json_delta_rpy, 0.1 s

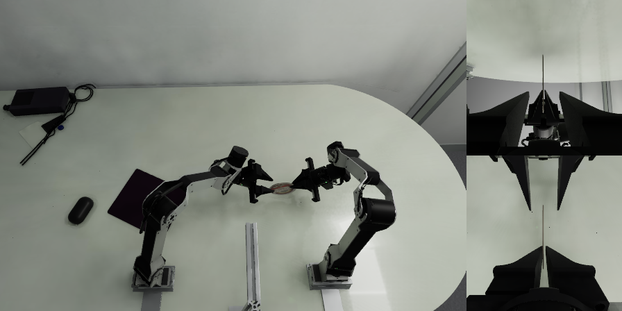R 290 -198 106, 1 72 -69, 100 -2 -1, 3. L 291 -116 109, -1 -87 -50, 100 0 -1, 43. Camera -150 47 1004, 54 -3 -84, -2 -100 2

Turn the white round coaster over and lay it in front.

{"right": {"grip": 0.00}, "left": {"position": {"x": 0.1, "y": -3.1, "z": -1.9}, "grip": 0.47}}
